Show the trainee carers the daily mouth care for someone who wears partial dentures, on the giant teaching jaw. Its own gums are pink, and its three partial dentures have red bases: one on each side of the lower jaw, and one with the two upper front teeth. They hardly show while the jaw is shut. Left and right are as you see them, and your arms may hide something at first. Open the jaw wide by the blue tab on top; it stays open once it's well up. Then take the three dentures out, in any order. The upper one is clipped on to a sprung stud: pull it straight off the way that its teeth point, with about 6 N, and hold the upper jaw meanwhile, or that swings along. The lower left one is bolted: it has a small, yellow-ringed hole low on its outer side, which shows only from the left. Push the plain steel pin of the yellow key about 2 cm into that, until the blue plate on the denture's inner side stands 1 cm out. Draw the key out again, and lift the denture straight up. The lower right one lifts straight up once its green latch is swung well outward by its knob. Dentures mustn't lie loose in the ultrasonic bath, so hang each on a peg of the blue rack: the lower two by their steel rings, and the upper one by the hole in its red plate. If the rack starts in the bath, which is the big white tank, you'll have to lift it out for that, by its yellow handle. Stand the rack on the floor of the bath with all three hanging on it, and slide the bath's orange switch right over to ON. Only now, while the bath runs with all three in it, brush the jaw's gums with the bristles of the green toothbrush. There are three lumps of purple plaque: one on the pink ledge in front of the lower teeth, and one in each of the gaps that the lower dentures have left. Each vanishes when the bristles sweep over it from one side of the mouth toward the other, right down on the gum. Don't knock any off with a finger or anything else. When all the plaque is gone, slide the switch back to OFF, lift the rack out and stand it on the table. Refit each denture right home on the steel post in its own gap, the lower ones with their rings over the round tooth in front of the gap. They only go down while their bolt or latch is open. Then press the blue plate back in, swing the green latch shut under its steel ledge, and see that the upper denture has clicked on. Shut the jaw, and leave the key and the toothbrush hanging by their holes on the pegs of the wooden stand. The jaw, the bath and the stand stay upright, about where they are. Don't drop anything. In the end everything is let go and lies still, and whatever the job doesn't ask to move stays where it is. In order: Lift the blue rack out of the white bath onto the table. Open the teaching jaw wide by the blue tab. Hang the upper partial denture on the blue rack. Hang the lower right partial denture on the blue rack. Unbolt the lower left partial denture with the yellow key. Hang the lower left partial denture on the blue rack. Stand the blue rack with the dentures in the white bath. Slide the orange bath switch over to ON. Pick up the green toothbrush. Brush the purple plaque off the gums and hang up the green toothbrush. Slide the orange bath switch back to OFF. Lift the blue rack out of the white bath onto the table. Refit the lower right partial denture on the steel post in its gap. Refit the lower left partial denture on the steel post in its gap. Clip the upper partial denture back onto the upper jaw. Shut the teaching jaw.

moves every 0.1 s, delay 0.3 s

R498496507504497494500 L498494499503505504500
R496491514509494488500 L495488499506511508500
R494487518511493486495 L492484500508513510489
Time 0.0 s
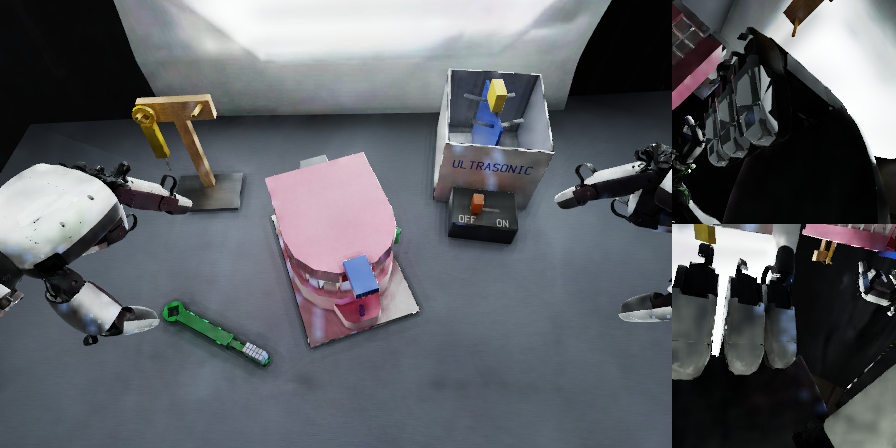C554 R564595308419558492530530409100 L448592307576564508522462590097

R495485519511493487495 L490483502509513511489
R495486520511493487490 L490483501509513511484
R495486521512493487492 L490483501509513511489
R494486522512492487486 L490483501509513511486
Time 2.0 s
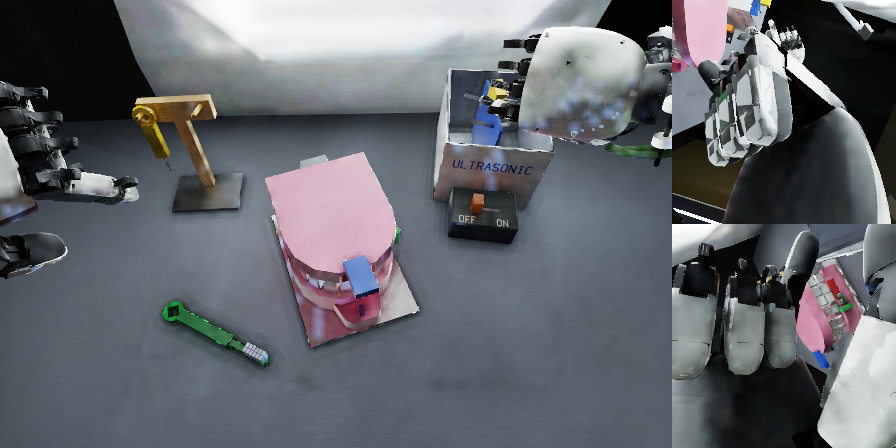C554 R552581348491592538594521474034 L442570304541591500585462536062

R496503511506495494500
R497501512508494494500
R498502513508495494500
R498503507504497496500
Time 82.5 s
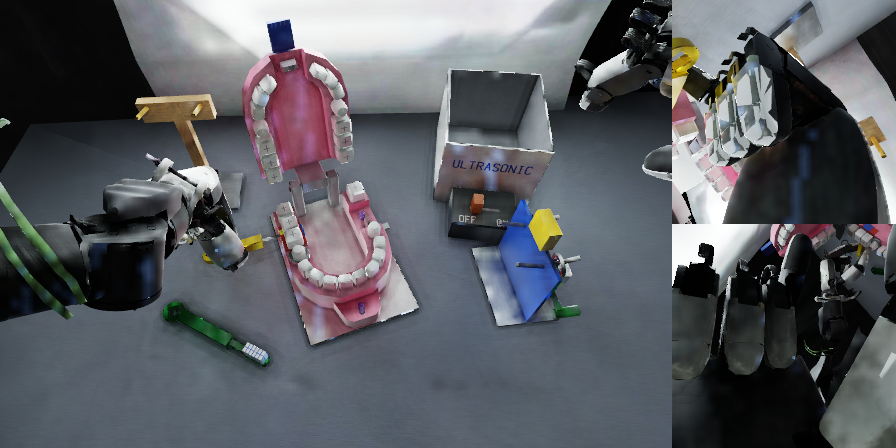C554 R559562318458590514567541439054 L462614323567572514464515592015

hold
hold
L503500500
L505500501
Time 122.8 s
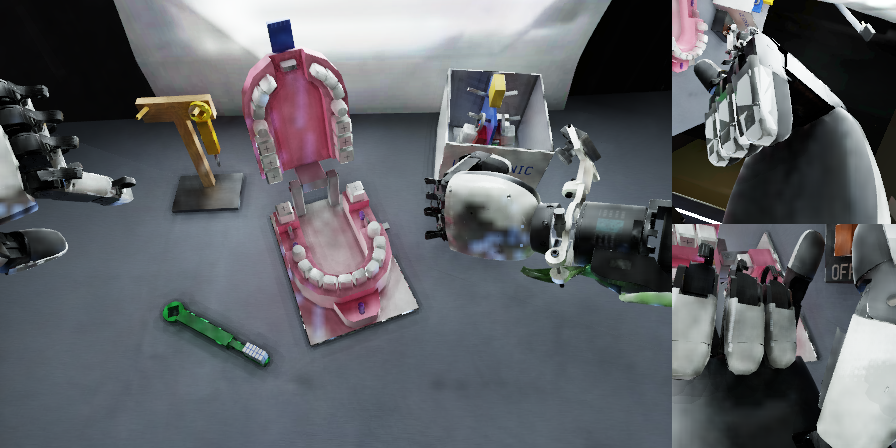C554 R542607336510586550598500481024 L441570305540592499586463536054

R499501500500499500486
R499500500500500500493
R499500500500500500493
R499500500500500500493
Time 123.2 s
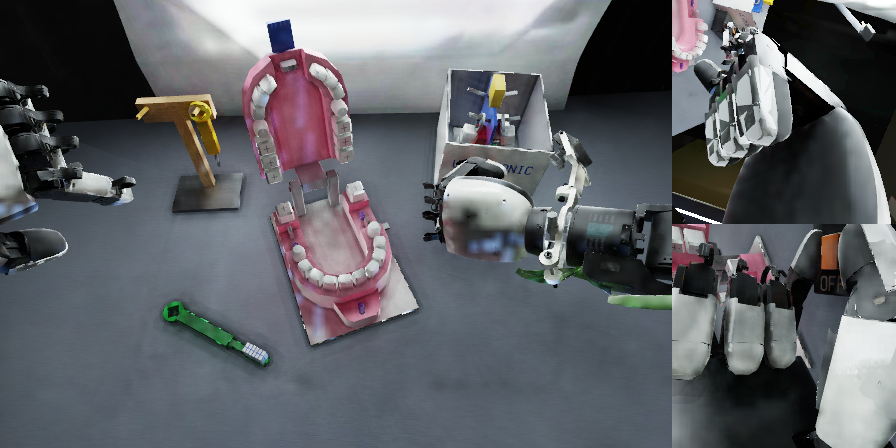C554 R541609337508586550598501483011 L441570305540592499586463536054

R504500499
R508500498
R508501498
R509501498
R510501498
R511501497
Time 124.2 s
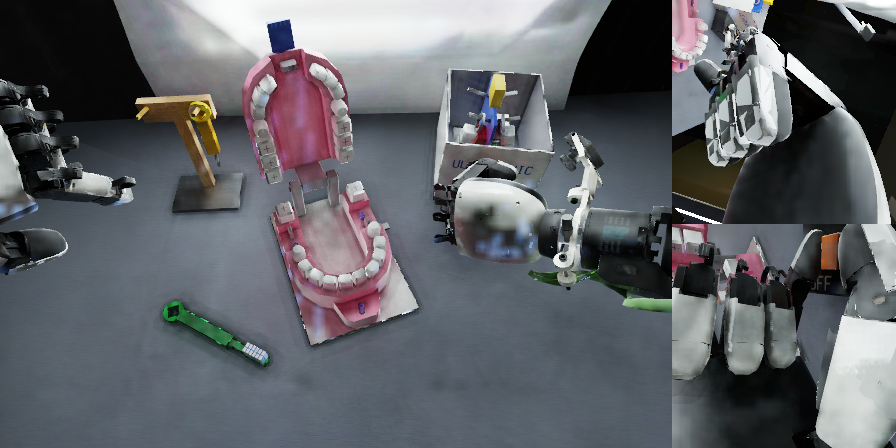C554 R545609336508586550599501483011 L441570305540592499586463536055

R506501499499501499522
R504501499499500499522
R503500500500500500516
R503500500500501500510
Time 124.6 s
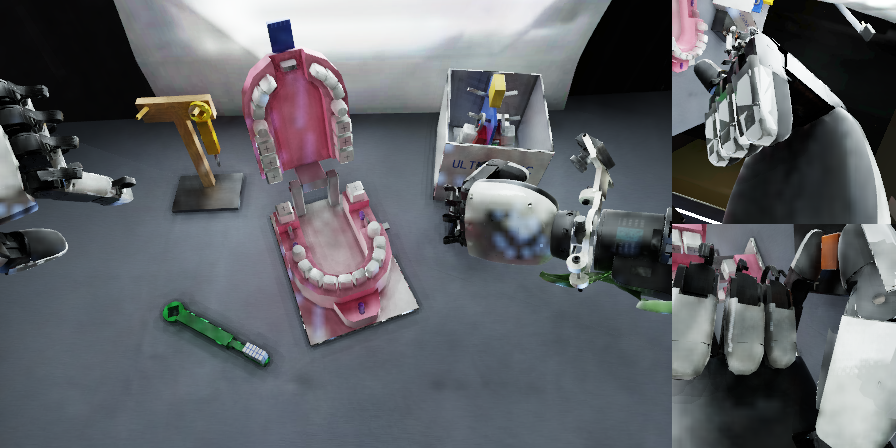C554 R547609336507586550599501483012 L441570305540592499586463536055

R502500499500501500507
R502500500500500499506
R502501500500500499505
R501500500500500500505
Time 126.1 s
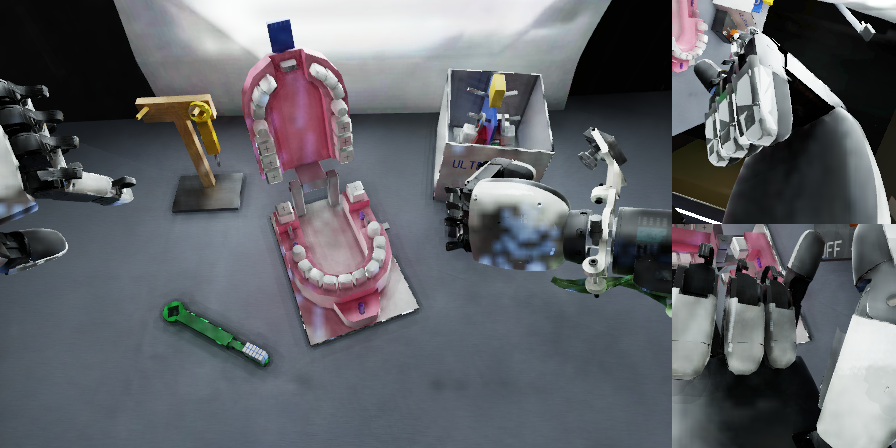C554 R544603329506588548599500487024 L441570305540592499586463536055

R473488486500488500500
R467484485502486500500
R462485484502485501500
R461488484501485501500
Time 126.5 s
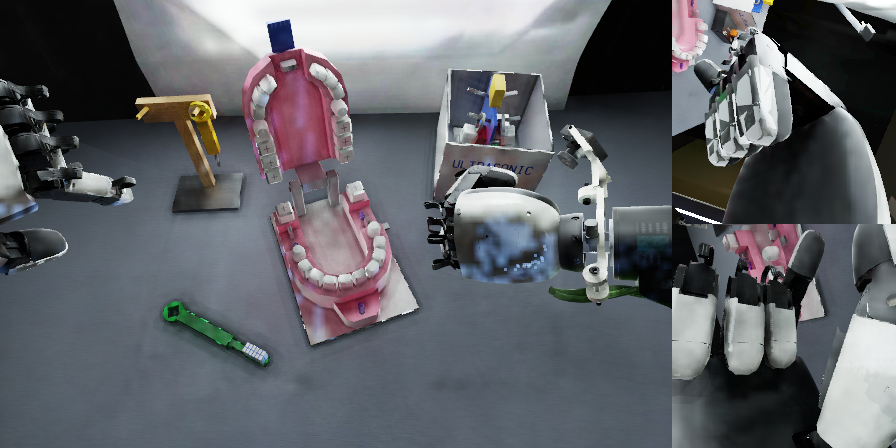C554 R535598323500588547600498503024 L441570305540592499586463536055

R462490485502485501500
R460492484502484501500
R459495483500484501500
R459496484500485501500
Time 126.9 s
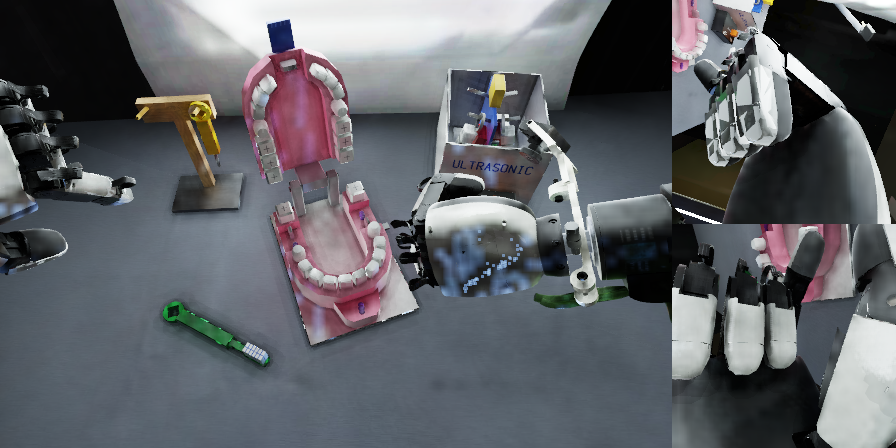C554 R523594318492588548598497520024 L441570305540592499586463536055

R460498486501485501500
R459500485501485501500
R458501484500485501500
R471499488499490501500
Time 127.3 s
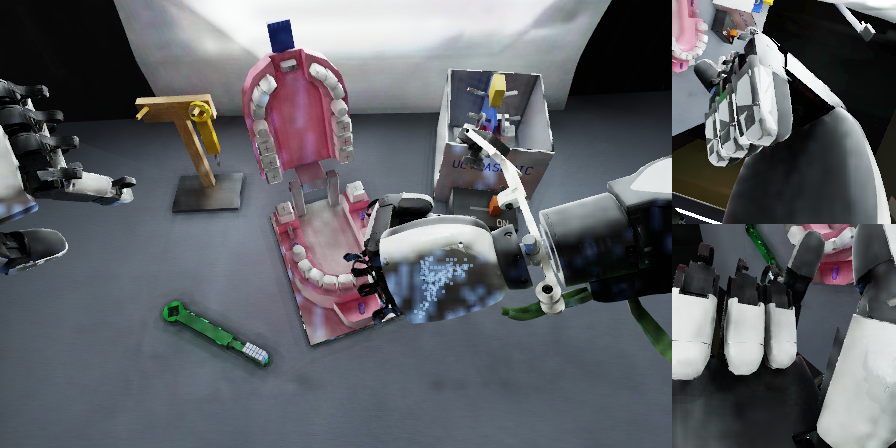C554 R510593311484588545592497539024 L441570305540592499586463536055

R471501489499490501500
R467504487500488501500
R462506486500486501500
R470503487499489501500
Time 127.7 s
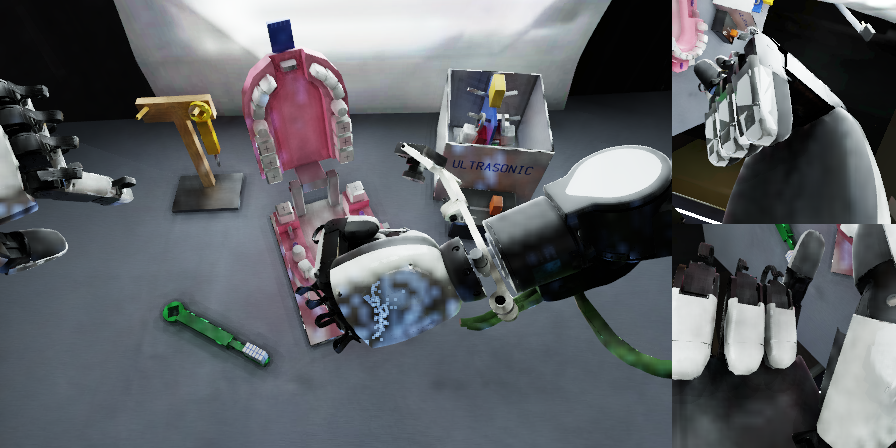C554 R499594306477588541585498552024 L441570305540592499586463536055

R470506488499489501500
R466509488499488501500
R463512488500487501500
R471507488500490502500
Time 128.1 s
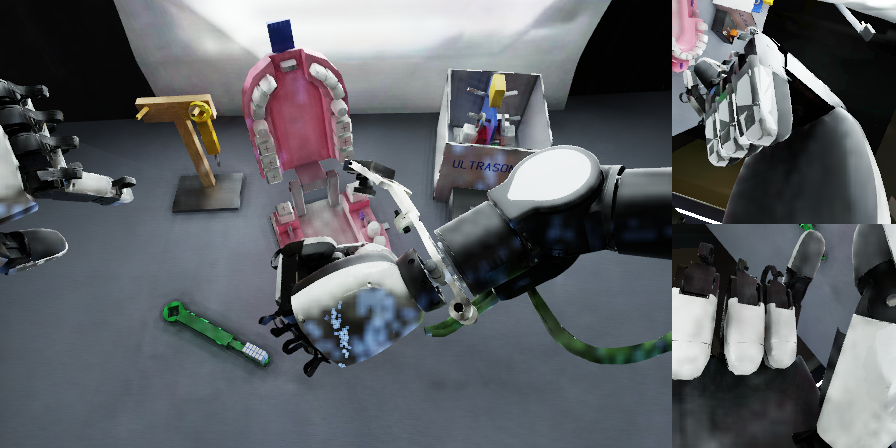C554 R489597303472588537578499563024 L441570305540592499586463536055

R471510488500489502500
R470515489500487502500
R471517492500488501500
R476513490499490501500
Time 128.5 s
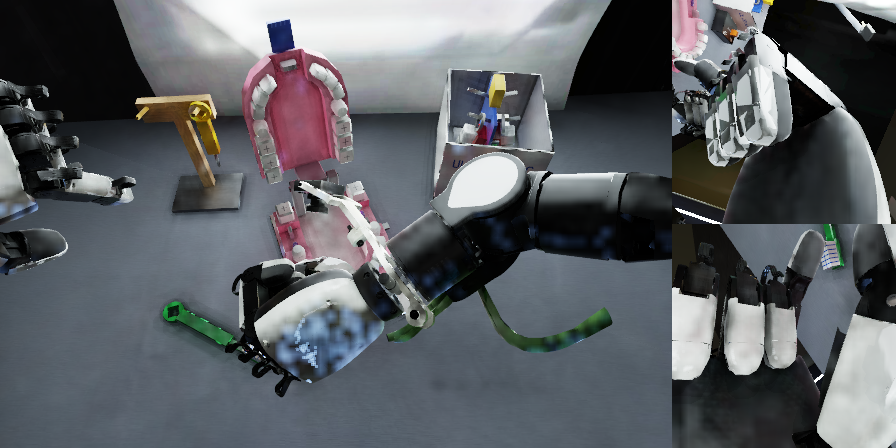C554 R478601299465588532567500574024 L441570305540592499586463536055

R479511489499491501500
R483511490500492501500
R486511492500493501500
R488508492500493501500
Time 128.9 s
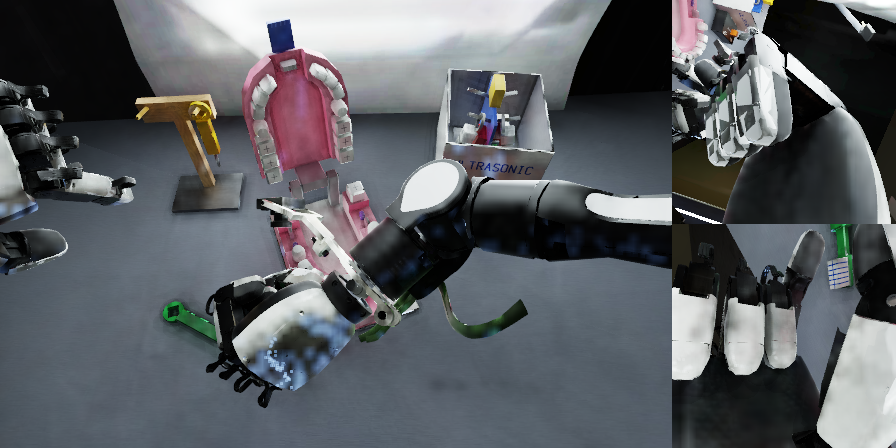C554 R470606297460587528558500582024 L441570305540592499586463536055

R490506493500494501500
R491505494500495500500
R492505495499496500500
R492505495500496501500
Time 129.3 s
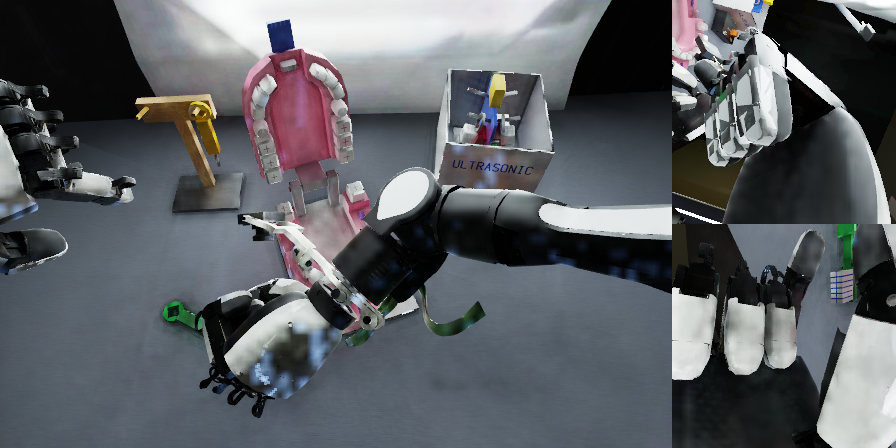C554 R466610296457586526552500586024 L441570305540592499586463536055

R492505495500496501500
R494504495499497500500
R496501496
R497500497
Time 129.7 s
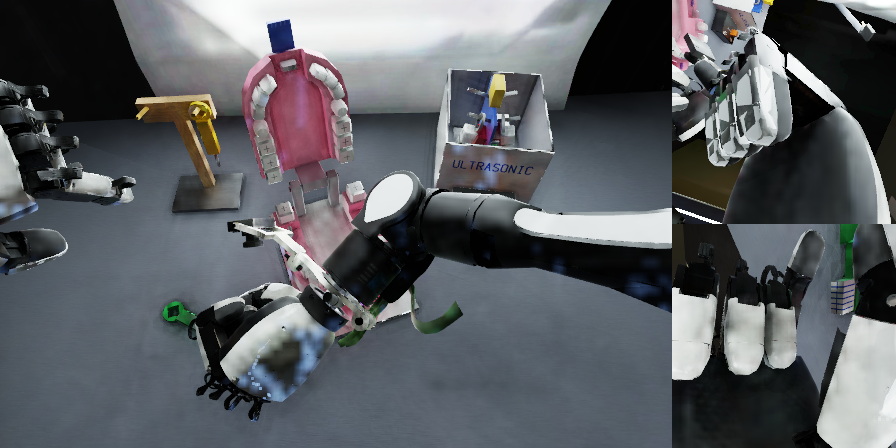C554 R464612295456586524548500588024 L441570305540592499586463536055

R498499498
R499499499
R499499499
hold
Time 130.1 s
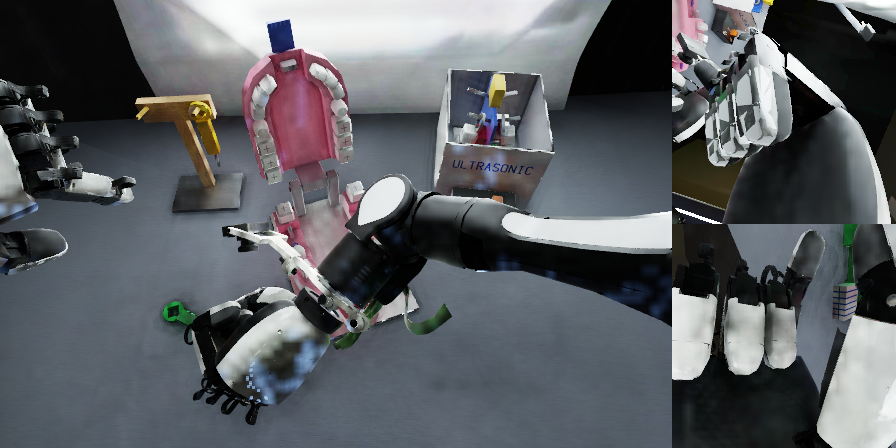C554 R464613294456586524547500588024 L441570305540592499586463536055

hold
hold
hold
hold
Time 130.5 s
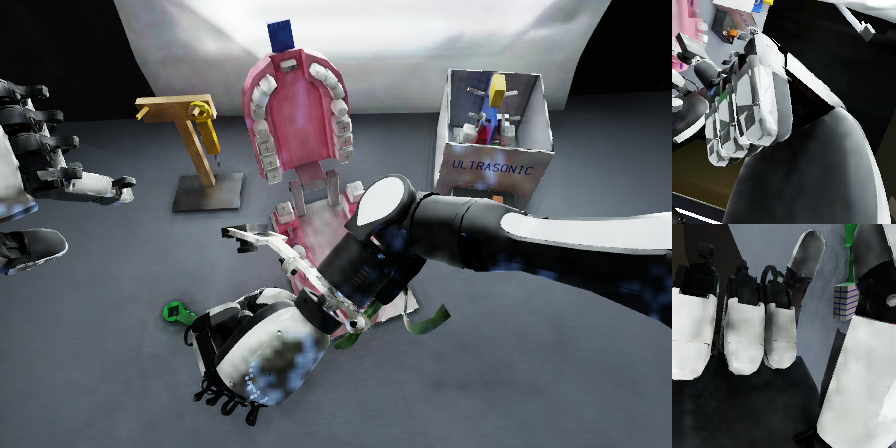C554 R463613294455587523547500589024 L441570305540592499586463536055

R497505500
R495509501
R495511500
R496511498
R497507498
R497505499
R496506500
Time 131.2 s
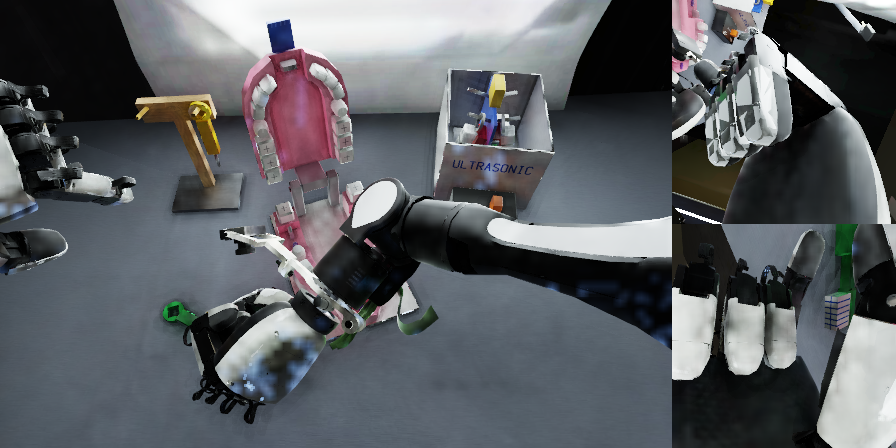C554 R462616295456586524546500589024 L441570305540592499586463536055

R496508500
R496508500
R497505499500499500474
R499503498500499500474
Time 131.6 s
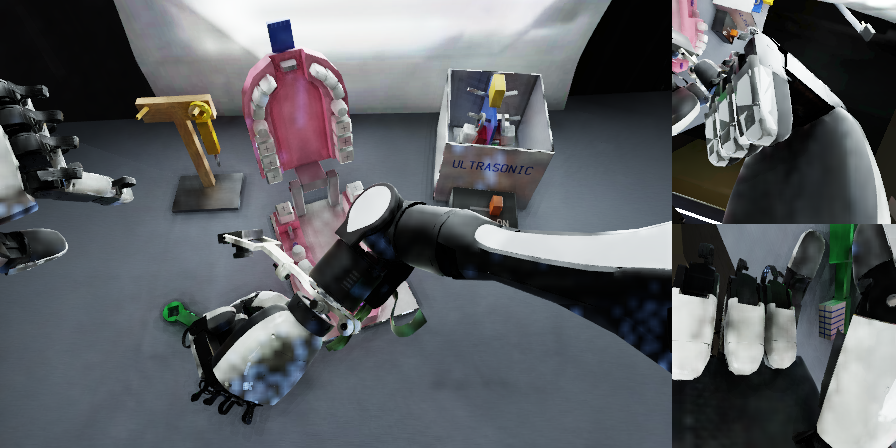C554 R461618295456586524546500589024 L441570305540592499586463536055

R499502498500500500486
R500502498500500500489
R501502499500500500489
R501502499499500500489
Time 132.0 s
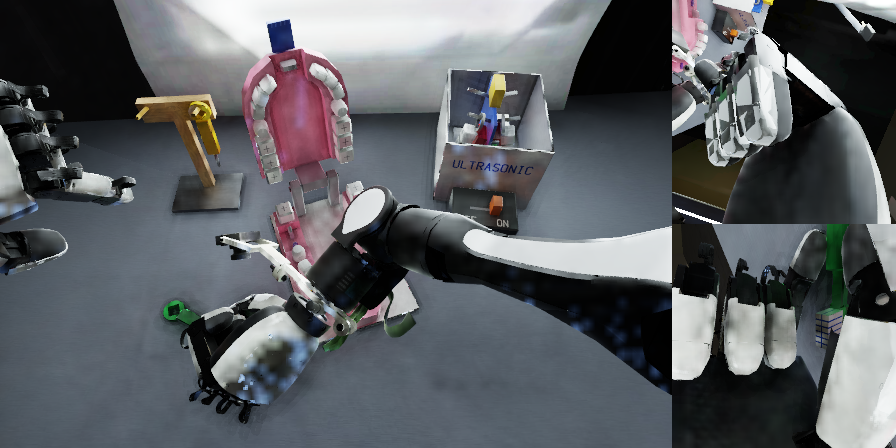C554 R460618295455586523546500589015 L441570305540592499586463536055

R501502499
R500502499
R500501499
hold
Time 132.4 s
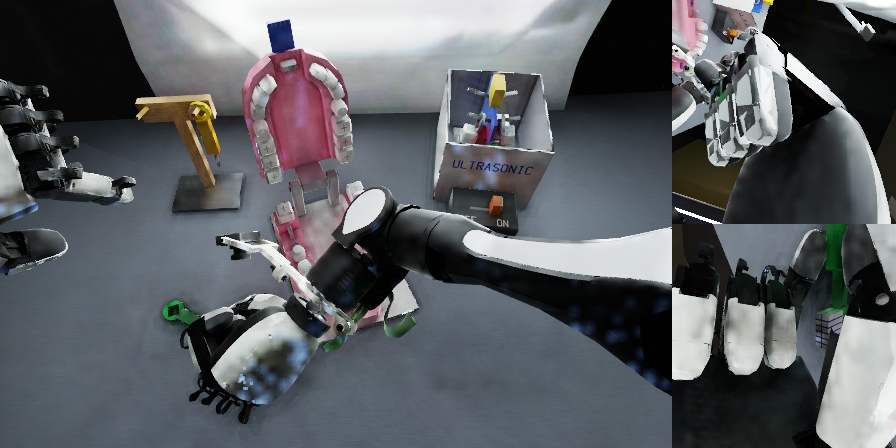C554 R460618295455586523546500589015 L441570305540592499586463536055

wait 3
R501486499 L504499498496495496500
R502471500 L509499495492490492500
R512466507502499502490 L511499493491490492496
R522466520504500505490 L510499492492491493500
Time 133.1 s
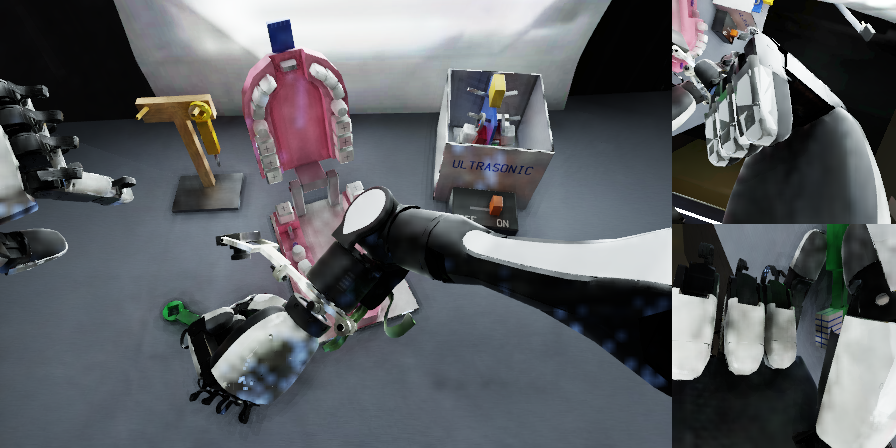C554 R460618295456587523547501588015 L442569305542591499584462539055

R531473525503501504490 L509498494493492493500
R535477524501502503490 L510498493493492493500
R535477521500503504490 L510498493494492493500
R534475520499503505490 L511498493494492493500
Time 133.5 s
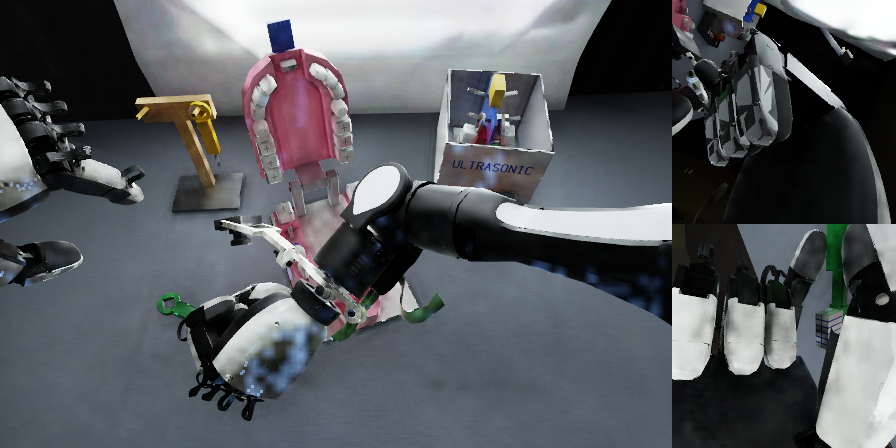C554 R464609295453586522544501590015 L445569303551586495575459552055

R523482515500502503490 L507498495496495496500
R524482514497504503490 L509499494495495495491
R527479512493506504490 L511498493494493493491
R530477511491507504490 L513498492494492492494
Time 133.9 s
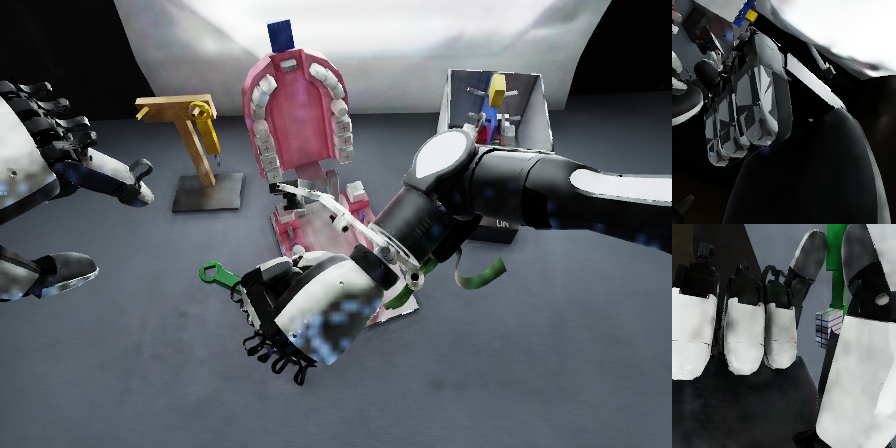C554 R477603302451584522546503589015 L449569300559581494565457563055

R532480512489509503490 L516498490493490491492
R531481509486510503490 L518498489492489489494
R525483505484509504490 L520498488491488488491
R521484503483509504490 L519498488491488488493
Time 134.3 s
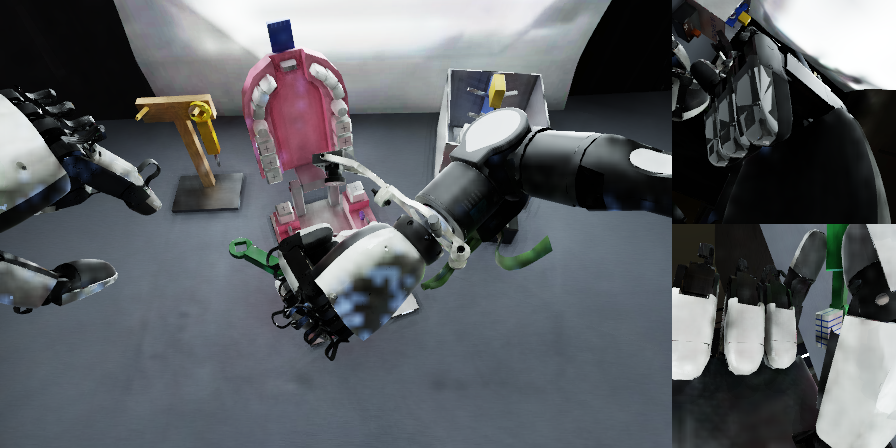C554 R487597305450585516553516583015 L454568298568573495552457574045

R517485501483509504490 L519499488492488487491
R514485499484508505490 L519500489492488487494
R511486498483507505490 L519500489491488487493
R510486497483507505490 L519500489491488486495
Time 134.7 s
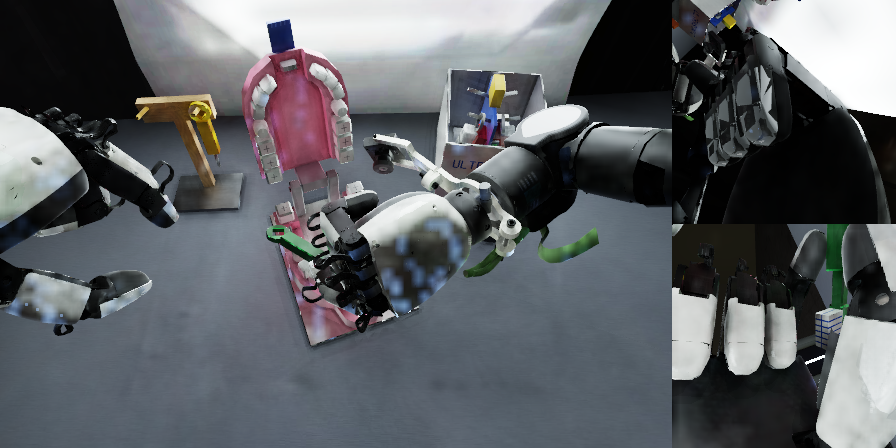C554 R495592305448585500562537569015 L461568294580560500531459586034

R508486497484507505490 L518502490492489486495
R508486496483507505490 L518503490492489486500
R507485496483507506490 L518504491492488486500
R506485495483507506490 L519504492493488486500
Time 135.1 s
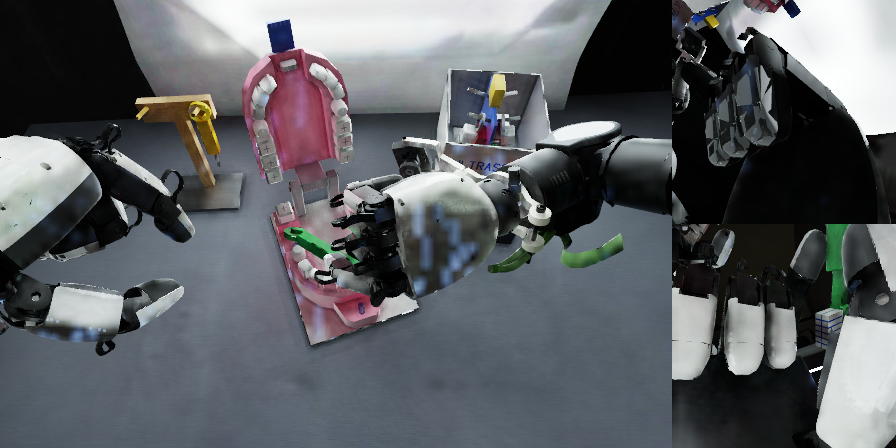C554 R499589303443581484565556551015 L467568291589545509509465593027

R506485495483506506490 L520506493494488485500
R505485496483506506490 L520507494494488485500
R505485497483507507490 L515506495496493490500
R504484496483506507490 L509503496498499495500
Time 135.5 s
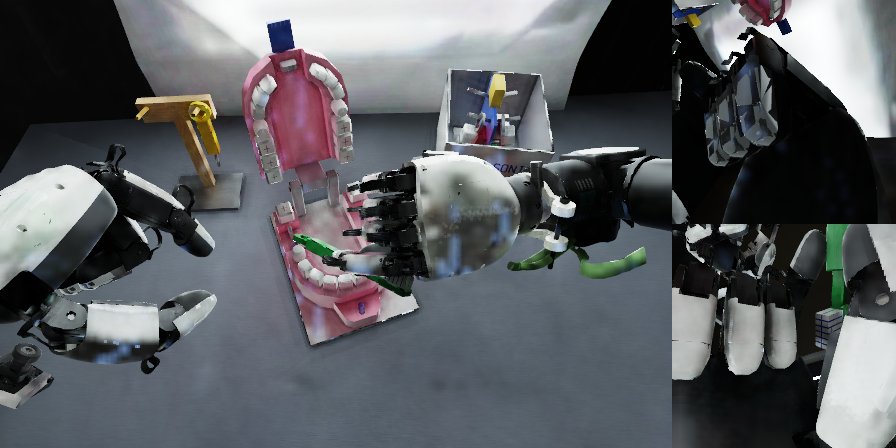C554 R501585300437572471565569532015 L471569289592532520489472595026

R504485496483506506490 L503501498
R504484497483506506490
R504484497483506507490
R503485498483506507490
